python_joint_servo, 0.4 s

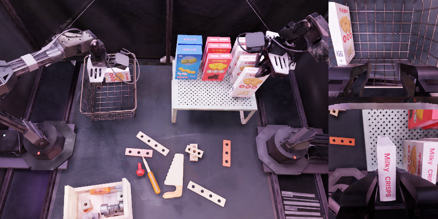R joints -54 -27 13 13 94 -53, 170 -291 312, 0 28 -96, 100 1 0, 20. L joints 44 -6 20 2 77 37, 218 259 169, -1 2 -100, -100 -10 1, 38. Camera -293 8 957, 44 0 -90, 2 -100 1
right.servo_j([-0.939, -0.477, 0.224, 0.225, 1.644, -0.928])
right.gripper.move(0.020)
left.servo_j([0.771, -0.103, 0.349, 0.038, 1.345, 0.643])
left.gripper.move(0.038)

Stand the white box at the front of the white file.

right.servo_j([-0.895, -0.404, 0.155, 0.126, 1.687, -0.897])
right.gripper.move(0.000)
left.gripper.move(0.040)
